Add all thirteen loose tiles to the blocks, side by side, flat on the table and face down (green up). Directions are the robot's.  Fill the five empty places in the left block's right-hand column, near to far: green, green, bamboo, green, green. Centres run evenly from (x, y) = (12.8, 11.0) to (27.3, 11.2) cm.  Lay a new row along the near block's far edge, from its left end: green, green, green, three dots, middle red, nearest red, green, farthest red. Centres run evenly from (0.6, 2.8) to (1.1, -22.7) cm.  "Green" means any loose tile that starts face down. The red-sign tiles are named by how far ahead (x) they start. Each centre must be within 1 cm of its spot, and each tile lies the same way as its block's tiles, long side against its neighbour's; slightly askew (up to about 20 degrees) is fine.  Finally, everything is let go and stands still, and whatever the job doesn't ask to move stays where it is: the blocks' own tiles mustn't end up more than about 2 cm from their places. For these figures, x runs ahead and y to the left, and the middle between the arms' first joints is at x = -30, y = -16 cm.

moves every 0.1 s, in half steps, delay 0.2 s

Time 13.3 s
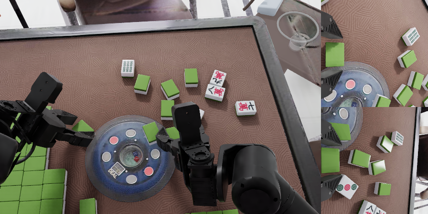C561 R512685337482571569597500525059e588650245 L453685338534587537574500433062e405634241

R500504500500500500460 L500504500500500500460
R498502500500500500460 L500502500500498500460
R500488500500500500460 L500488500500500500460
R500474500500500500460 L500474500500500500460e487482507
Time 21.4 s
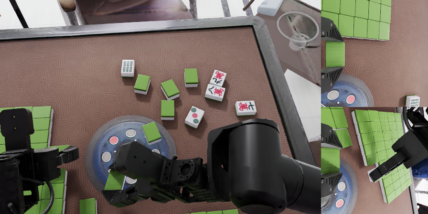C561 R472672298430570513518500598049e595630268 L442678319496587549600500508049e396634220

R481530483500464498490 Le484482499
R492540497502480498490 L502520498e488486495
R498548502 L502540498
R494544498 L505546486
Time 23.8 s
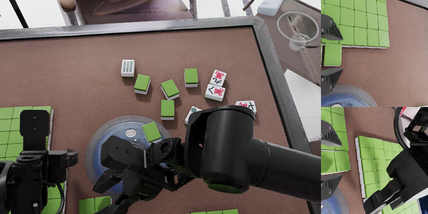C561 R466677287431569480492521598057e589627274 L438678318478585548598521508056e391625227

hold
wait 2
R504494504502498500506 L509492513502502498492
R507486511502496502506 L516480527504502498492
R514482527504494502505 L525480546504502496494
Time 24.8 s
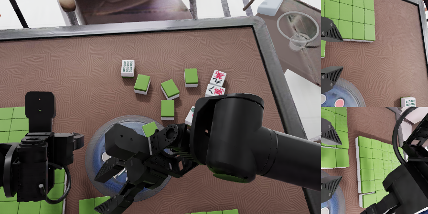C561 R468673292431569478487518597062e591622276 L444673328482584551598517507049e395626235

R527500544504496500500 L533496563504502496500
R527500544504496500500 L533498563504502496500
R527502542504496500500 L531498565504502498500e531494546
R527502544504496498500 L533500563504502498500e531490546
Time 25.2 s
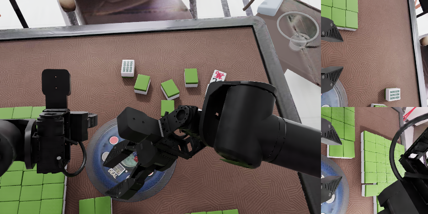C561 R474671301431569476481515597062e594618278 L451672343485582555599514506049e403628246

R527502542504494498500 L531498565506502498500
R527502544506494500500 L535502561504502496500
R527506544504496500500 L533504561502502496500
R529506542504496500500 L531504563504502496500
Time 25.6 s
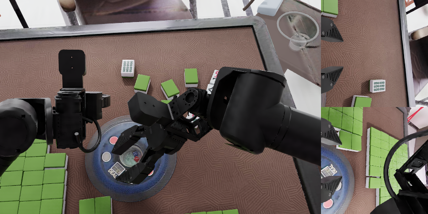C561 R478671308432569475477513597062e595615279 L458672354487580558599512505049e410627254

R527506542504496500500 L531504563
R527508544504496500500 L531506561504502498500
R527508544504494500500 L533506563504504496500
R525508540504494500500 L528508558502502496500
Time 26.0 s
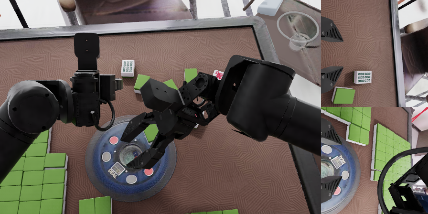C561 R483672316433569474473510596062e595613280 L465672367490579561599510504049e418626262

R525508540504496500500 L528508556504500498500
R525510540504496500500 L524508550504500498500
R523512540504494500500 L521510540502502498500
R514510525 L508506525
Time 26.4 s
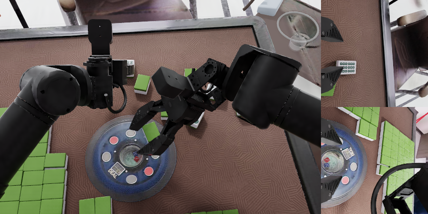C561 R488673323433569473469507595062e594613281 L472674379493577563600507502049e427623269

R511508519502498500500 L507506519502500498500
R513508519504496500500 L508506521504502496500
R511508515 L507506513
R507508513502496500500 L503506510502500500500
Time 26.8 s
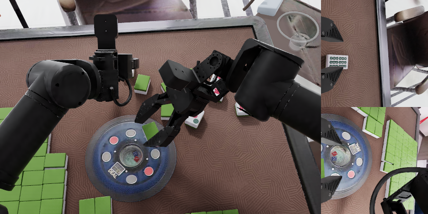C561 R491675329434570472466505594062e592613281 L475675385495576565600505501049e431622271

R507508513502494500500 L507506515504502498500
R507506511 L505504510
R505506508502496500500 L501504508502500498500
R505508508504494500500 L505504510504500498500
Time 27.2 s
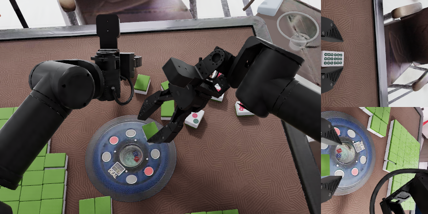C561 R492676331434570471463504593062e590613282 L476676387497574567600504500049e432622272

R505508508 L504506506
R506506506502496500500 L504510504502502498500
R506508506504494500500 L504508506504502496500
R504512506504494500500 L500514504504502498500
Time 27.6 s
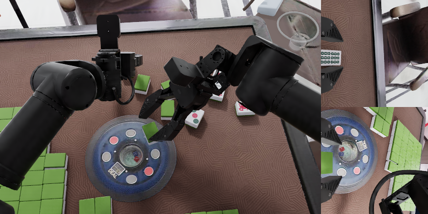C561 R493677332435570470460502592062e588613282 L477676389498573569600502500049e433622272

R504514504504494500500 L498516504502502498500
R502510502 L496510502
R502506498 L494506500
R502504498 L496504500
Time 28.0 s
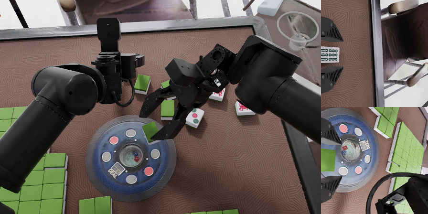C561 R494678334436570470456499590062e586613283 L479678390501571571600500499049e433623271

R502504498 L496502500
R502504498 L496502500
R502504498 L496502500
R502504498 L496502500
R502504498 L496502500
R502504498 L496502500
R502504498
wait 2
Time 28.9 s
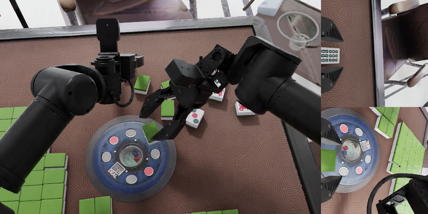C561 R494679334436571470456499590062e585613283 L478678390501571570600500499049e433623271

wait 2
R498508502500508500500 L502510500500502500500
R498516504498516500500 L506516498502504500500
R500522500498510500500 L504524498
R500522498 L504528498
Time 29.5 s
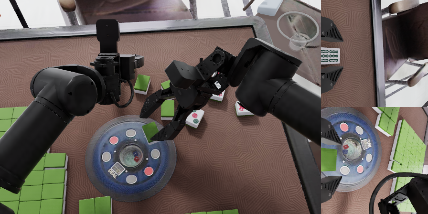C561 R494680334435571472460499592062e586614282 L478679390502571571600500498049e433623271

R498522500 L502524500
R498522500 L508520499
R498514500500500500490 L506512500500502500488
R500508500500500500490 L506506498498502500488
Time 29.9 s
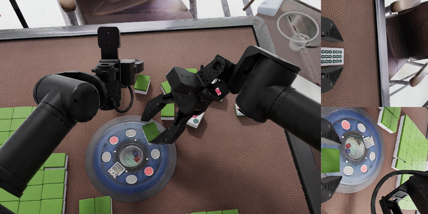C561 R494685334434571474462499593062e587616281 L478685390502570571600500497049e434625270

R498502502500500500460 L504500500500500498460
R498500502500500500460 L506496500500500498460
R498486500500500500460 L506484500500500500465
R500472500500500500460 L504470500500500500465
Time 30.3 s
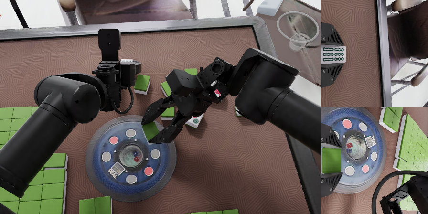C561 R494686334434571474462499593048e586616281 L478686390502571571600500497035e434625270

R500446502500500500460 L504444502502500498465
R498430504 L502428504
R496448506 L504448506
R498478506 L504476506
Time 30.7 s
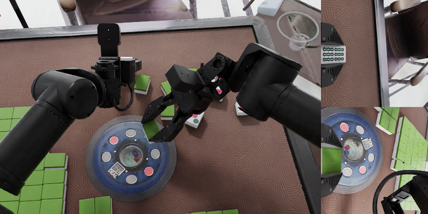C561 R494680333435571473462501593049e588614282 L478680389502571570600500497035e433623271

R500494502
R500496502
R500496502
R498494502
R498494502
R498494502
R498494502
R498494502
R498496502
hold
